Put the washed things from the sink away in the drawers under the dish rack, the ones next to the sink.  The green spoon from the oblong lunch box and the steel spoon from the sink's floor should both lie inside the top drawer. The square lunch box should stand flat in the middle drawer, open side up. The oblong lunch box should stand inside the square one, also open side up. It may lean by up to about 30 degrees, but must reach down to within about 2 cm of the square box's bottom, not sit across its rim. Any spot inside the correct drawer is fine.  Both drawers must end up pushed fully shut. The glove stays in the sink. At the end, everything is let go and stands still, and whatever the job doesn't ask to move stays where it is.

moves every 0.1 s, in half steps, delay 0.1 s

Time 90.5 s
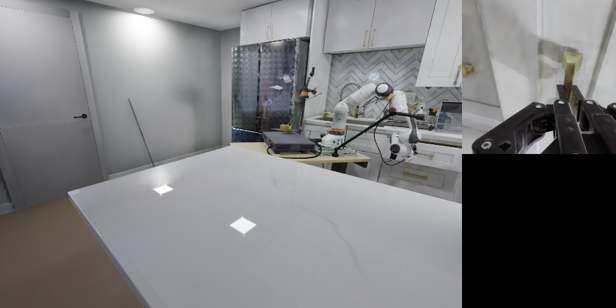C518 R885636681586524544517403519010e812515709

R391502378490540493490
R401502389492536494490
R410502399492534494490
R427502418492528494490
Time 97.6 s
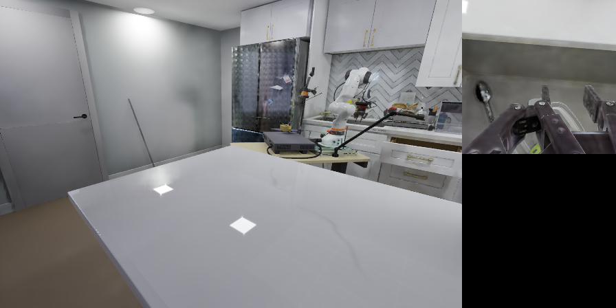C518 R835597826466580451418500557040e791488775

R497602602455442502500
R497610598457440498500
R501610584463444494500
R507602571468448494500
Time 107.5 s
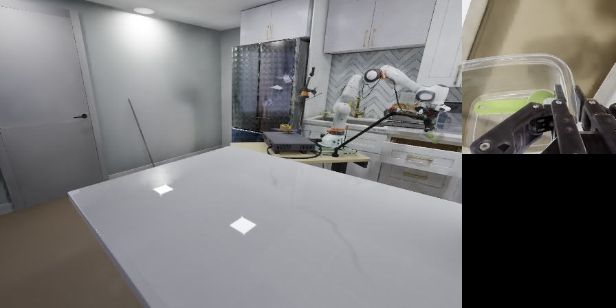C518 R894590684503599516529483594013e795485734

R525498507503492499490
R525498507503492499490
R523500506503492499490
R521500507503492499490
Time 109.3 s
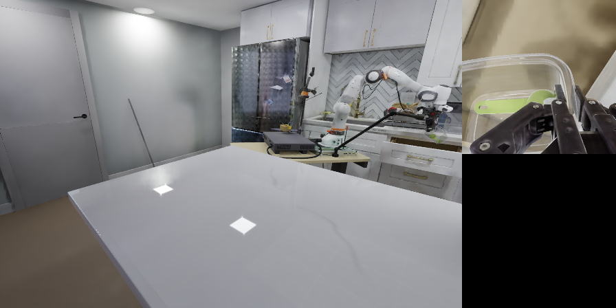C518 R898590685504598518525481595013e798488732

R538542484515526482490
R554562474515534476490
R561578468515538472490
R561584466514540469490
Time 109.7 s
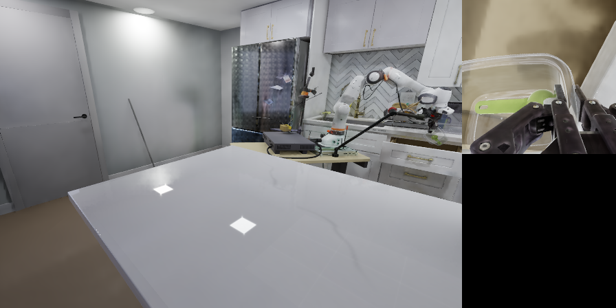C518 R905594683518595526536469588013e800490730

R561586468512540468490
R561584468510540467490
R555586470506538468490
R551590470503538469490
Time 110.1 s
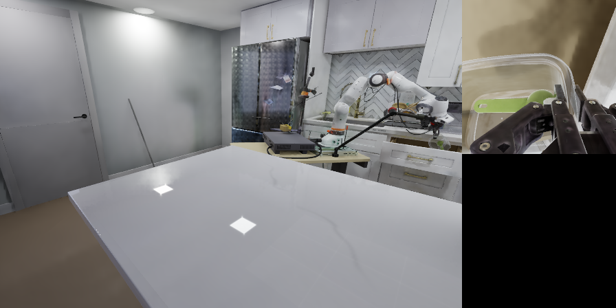C518 R915605679540587528547454576013e804495726

R534588474496534470490
R519584478489528471490
R503566484486524474490
R492548490483520475490
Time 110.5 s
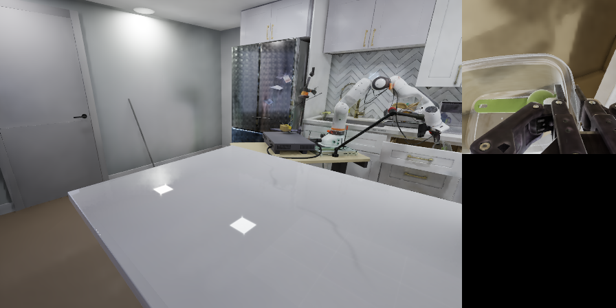C518 R921617677559579519550446568013e807499723

R486530492483518479490
R484520493482516481490
R481516494483514484490
R480516495485514484490
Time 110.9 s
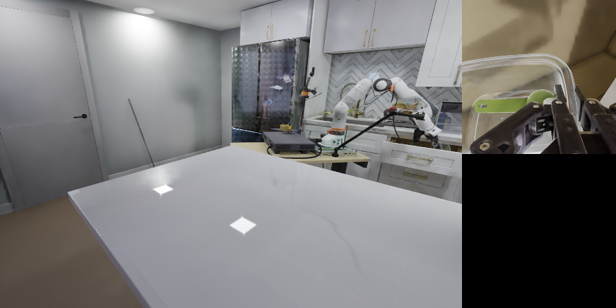C518 R921619677570571507549444567013e807500721

R480516495486512487490
R478516495486512487490
R477516496487512490490
R477514496487510490490
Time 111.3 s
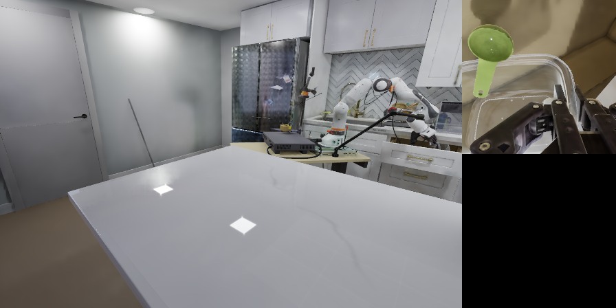C518 R921620677577564498549442566013e807500721

R479512497490508493490
R482510501490506493490
R483508503493502497490
R482506505495500498490
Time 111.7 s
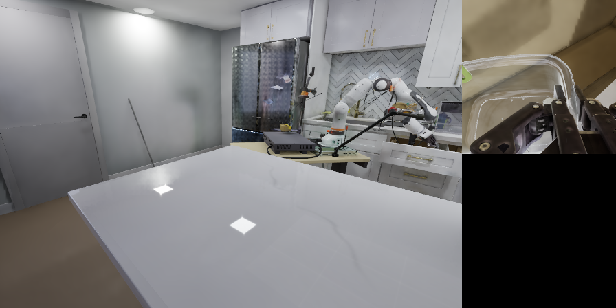C518 R920621676580559492549442565013e808500721

R483506503
R481504502
R481504502
R483504503
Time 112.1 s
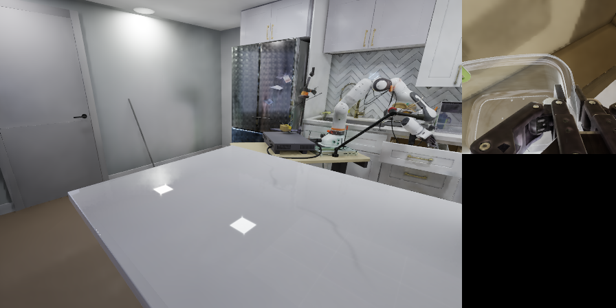C518 R920621676581559492549442566013e808500722

R485502504
R489500504
R494498504
hold
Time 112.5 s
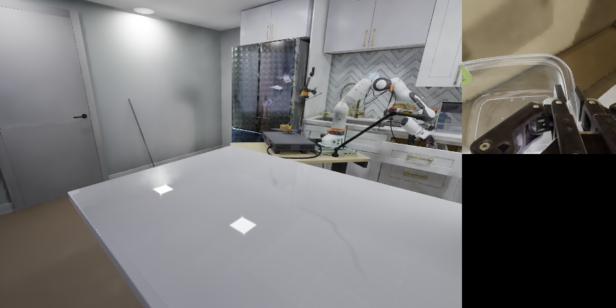C518 R918621677580559492549443566013e808500723

hold
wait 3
R503494497502498501490
R504486495504496502490
R507472494510494502490
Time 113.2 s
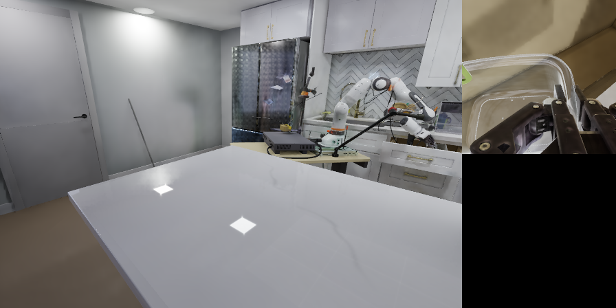C518 R918621677580559492548444567013e807499723

R508458493516492503490
R506442492523490504490
R503432493523490506490
R495424498527490508490
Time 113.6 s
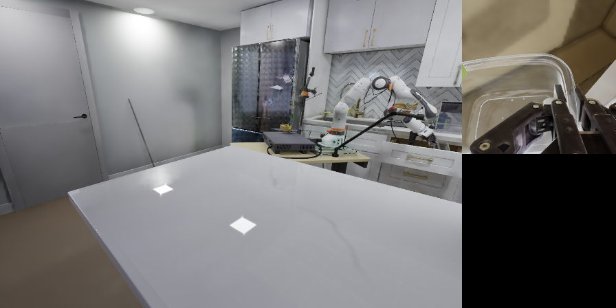C518 R919614676579561501545439565013e804496722

R487418505530490511490
R468408516533490515490
R452400524536492518490
R424388540539498526490
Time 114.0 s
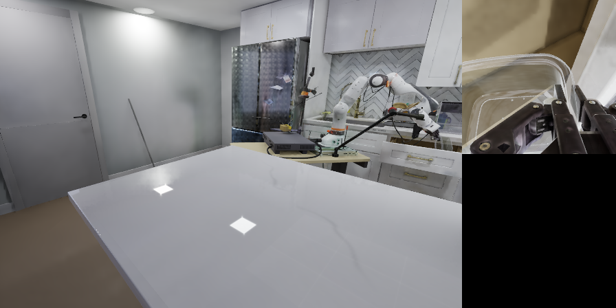C518 R918603676576563514544434560013e798491722

R401380549541502532490
R382382565540508538490
R375384577538512542490
R387398589535512549490
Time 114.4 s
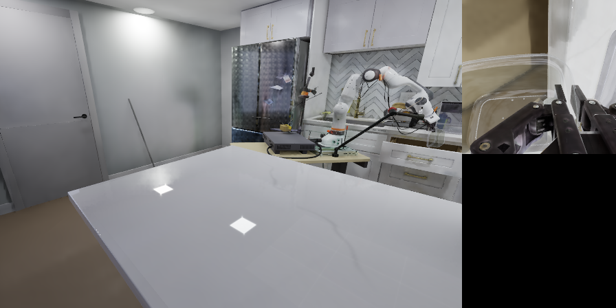C518 R905585685565570530555430545013e784481729

R405412597532512556490
R437428605530510564490
R464442607528510570490
R497458604526512573490
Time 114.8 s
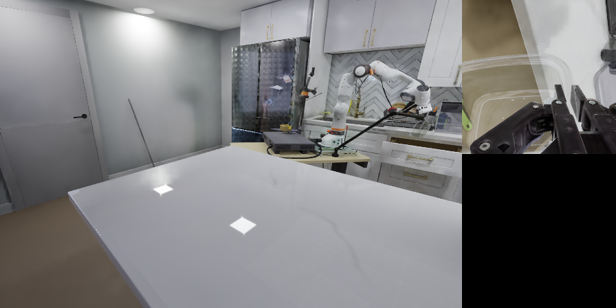C518 R891573704542579544575442533013e773475737

R524468597524512577490
R549480586523512574490
R567494575521512574490
R579512569521514569490
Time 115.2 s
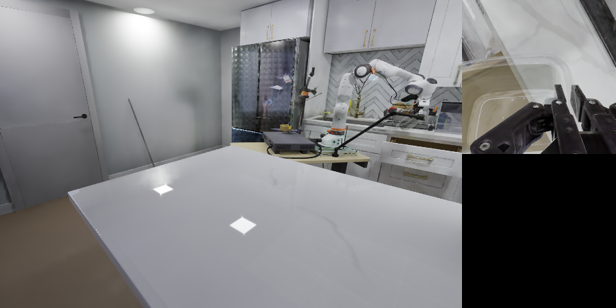C518 R890566724513582556592469524013e778477737

R586524568521514569490
R591542570523516565490
R594554574524516564490
R590566563521514551490
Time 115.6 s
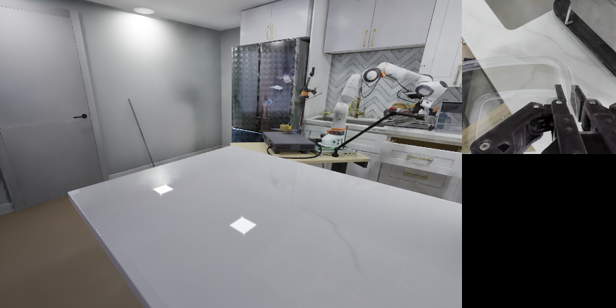C518 R895568737492575566598495518013e792484732

R588572553517514541490
R577570533512512527490
R567562522508510517490
R558548509504508511490
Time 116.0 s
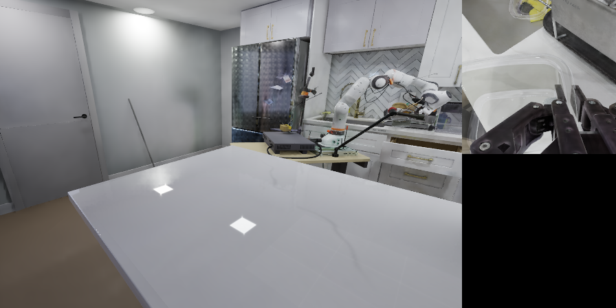C518 R903580748479565574598513516013e807497728

R549536503501508507490
R543526498500506504490
R537520495498506504490
R534516493499508502490
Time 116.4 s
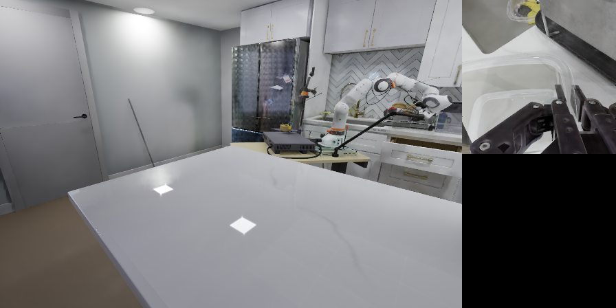C518 R905584750478563575598515516013e811502727

R532514493499508502490
R530512492497508503490
R530510492497508503490
R531510490497508503490
R531510490497508503490
R531512490497508503490
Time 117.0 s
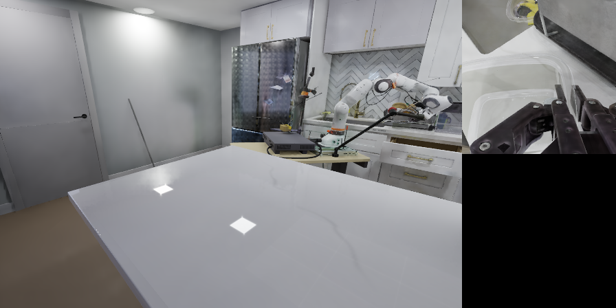C518 R906584750478563575598515516013e812503727

R526512492497506501490
R520510494
R513506495
R507502494
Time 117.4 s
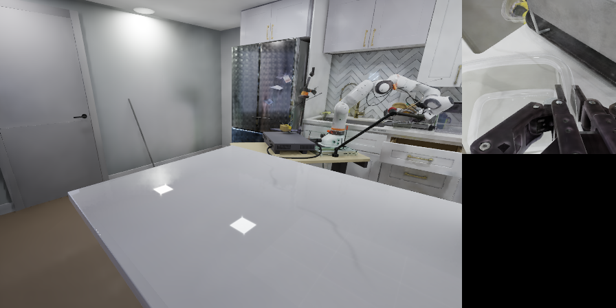C518 R909586749479563575598517513013e813505726

R502502495
R498502495
R497502497
R495502498
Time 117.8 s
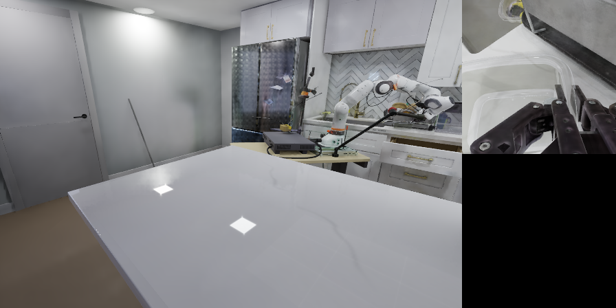C518 R910585749480563575598516512013e814505726

R495504498
R494504499
R495502498
R496502498
R496502498
R496502498
R496502498500500500525
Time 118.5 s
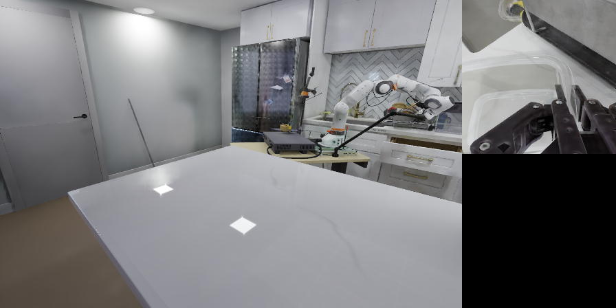C518 R910586749480563575598516513013e814505726

R496502498500500500525
R496492498501500498525
R496482500501500498517
R494460499502502496508
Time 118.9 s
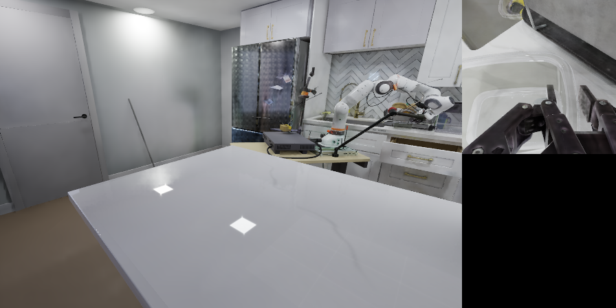C518 R910586748480564574598516513038e813505726

R493438497501504494500
R479404497497506492500
R465378499493508490500
R438358511484506491500
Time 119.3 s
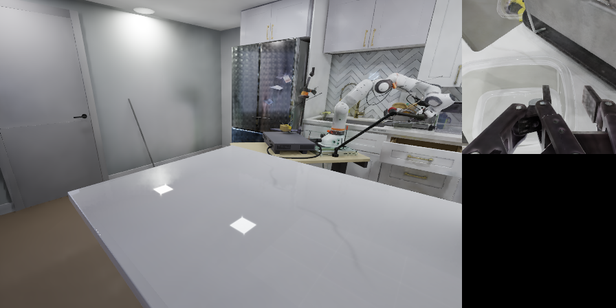C518 R909578746483566573599512511038e809500727

R414350520477506492500
R391366536467506496500
R376386549461506500500
R367422575455508502500
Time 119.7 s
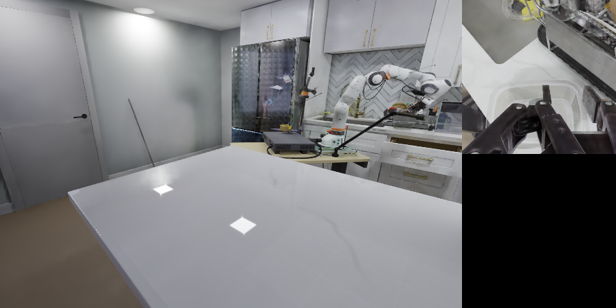C518 R899558748487576564599509510038e794486734

R362448595453510503500
R359478616451514502500
R358496629450516504500
R360514634450518504500
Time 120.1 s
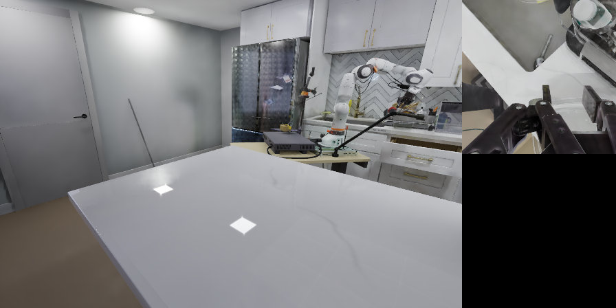C518 R881552764486589543599513505038e774475746

R366526635450518504500
R378546631449514501500
R394560627450512499500
R417584618452506495500
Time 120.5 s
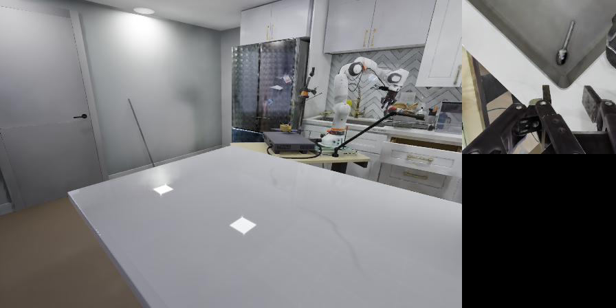C518 R863559785485597517599515497038e758472755

R438602612452500494500
R469622598456492491500
R492636589458488490500
R517650578467488490500
